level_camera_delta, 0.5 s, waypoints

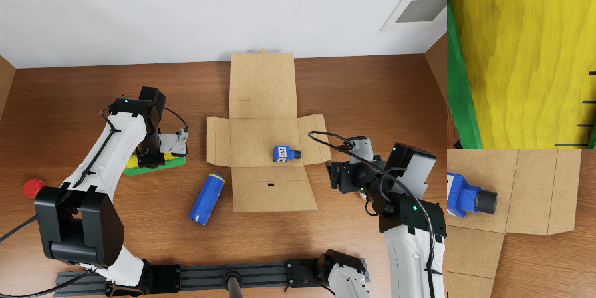R 299 615 206, -12 76 64, 98 0 18, 71. L -210 693 246, -15 99 -5, 21 -2 -98, 47. Camera 797, -1 93 37, 100 1 0

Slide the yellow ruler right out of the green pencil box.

R406508506512439508490 L533481514502441498490
